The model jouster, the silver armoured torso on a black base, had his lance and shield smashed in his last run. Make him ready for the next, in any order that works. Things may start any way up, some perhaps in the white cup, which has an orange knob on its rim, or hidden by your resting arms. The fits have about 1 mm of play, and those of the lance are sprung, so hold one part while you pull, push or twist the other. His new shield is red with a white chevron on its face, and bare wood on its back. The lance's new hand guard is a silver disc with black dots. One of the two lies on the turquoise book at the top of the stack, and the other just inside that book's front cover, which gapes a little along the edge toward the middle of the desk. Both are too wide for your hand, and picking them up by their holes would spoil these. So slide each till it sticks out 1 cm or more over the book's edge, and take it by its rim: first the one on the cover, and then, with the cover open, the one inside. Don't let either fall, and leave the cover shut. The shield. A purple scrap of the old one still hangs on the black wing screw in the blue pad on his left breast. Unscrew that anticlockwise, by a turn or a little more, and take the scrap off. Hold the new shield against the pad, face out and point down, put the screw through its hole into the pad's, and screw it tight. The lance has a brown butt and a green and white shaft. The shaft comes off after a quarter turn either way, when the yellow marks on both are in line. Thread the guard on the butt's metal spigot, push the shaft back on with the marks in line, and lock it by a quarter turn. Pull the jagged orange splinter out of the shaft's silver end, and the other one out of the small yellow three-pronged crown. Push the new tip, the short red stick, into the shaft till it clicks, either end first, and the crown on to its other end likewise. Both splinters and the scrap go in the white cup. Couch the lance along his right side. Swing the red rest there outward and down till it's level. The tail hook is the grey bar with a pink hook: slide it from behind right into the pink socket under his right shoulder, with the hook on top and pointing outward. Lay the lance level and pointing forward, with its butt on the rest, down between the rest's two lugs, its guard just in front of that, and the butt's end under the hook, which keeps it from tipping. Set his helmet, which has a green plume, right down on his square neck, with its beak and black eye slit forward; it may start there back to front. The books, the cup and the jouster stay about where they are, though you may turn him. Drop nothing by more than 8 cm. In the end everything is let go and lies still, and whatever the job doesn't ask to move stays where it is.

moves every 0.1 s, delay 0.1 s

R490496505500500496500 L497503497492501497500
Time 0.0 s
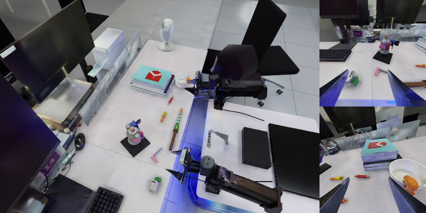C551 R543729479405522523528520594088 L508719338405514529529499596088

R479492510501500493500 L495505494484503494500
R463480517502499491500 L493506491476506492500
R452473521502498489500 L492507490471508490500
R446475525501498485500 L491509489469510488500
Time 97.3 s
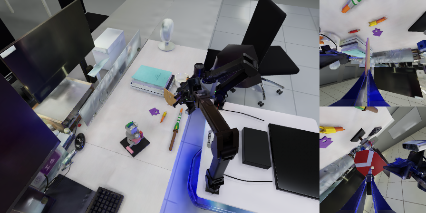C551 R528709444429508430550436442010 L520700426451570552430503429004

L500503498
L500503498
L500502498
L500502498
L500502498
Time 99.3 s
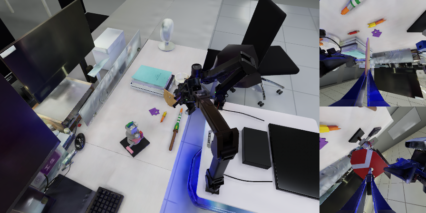C551 R524708439430509429549435443010 L520701425451571550430502429004

R494495496486501488491
R497494497472501474491
R499494498463500465491
R499494498461500462491
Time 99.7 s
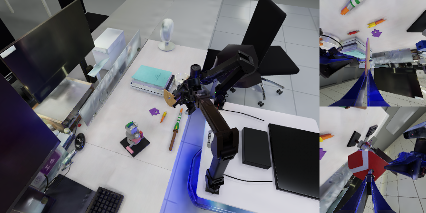C551 R522707438431508428533416458010 L520701425451571550430502429004

R499494498460500461491
R499493498460500461491
R499493499460500461491
R499494499460500461491
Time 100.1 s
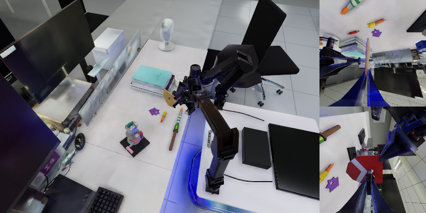C551 R522706437434505425487401505010 L520701425451571550430502429004

R498494500460501461491
R498495500460501461491
R497495500460501461491
R496496501460501461491
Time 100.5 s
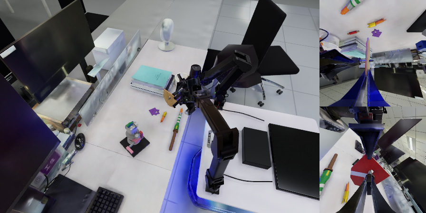C551 R521705438435501424444432548010 L520701425451571550430502429004

R496496502460501461491
R496496502460501461491
R496496502460501461491
R496497502460501461491
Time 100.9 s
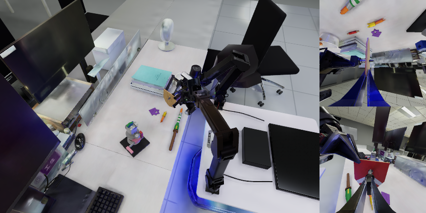C551 R519705439433497426426495567010 L519701425450571550430502428004

R495498498474501476491
R493498495488501490491
R494497495497501499491
R495497496
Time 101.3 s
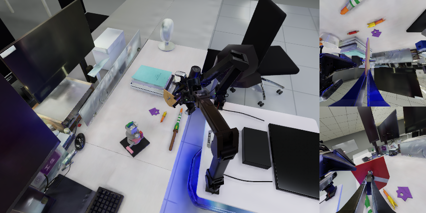C551 R518705438431495428431535564010 L520701425451571550430502428004

R497497498
R498497499
R498497499
R498497500
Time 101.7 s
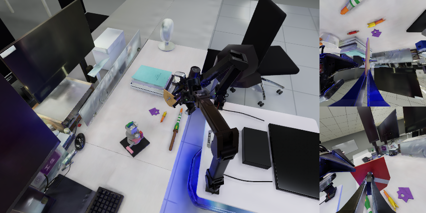C551 R517705438431495428431535564010 L519701425450571550430502428004

R499497500
R499497500
R499497500
R499497500
R499497500
R499497500
R499497500
R499497500
R499497499
R499498500 L499501498
L499501498
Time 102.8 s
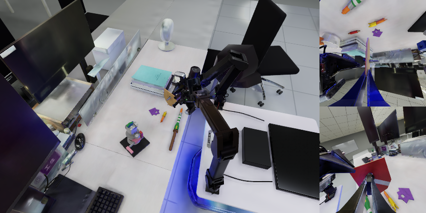C551 R517705437431495428431535564010 L520701426451571551430503429004

L499501498
L499501498
L499501498
L499501498
L499501498
hold
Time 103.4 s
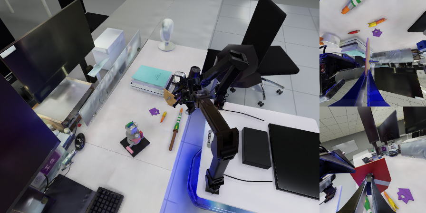C551 R517705437431494428431535564010 L520701425451571551430503429004

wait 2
L500500499499500500522
L500500499499500500522
L500500500500500500517
hold
